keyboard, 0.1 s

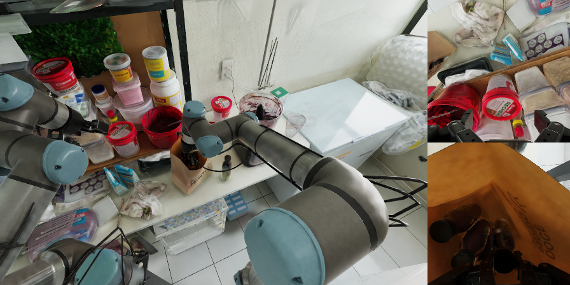R -113 724 486, -16 99 -5, 30 0 -95, 31. L -415 496 463, -2 88 47, -100 -1 -3, 87. Camera 907, 0 76 65, 100 0 0

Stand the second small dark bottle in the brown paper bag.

R> s1 z11
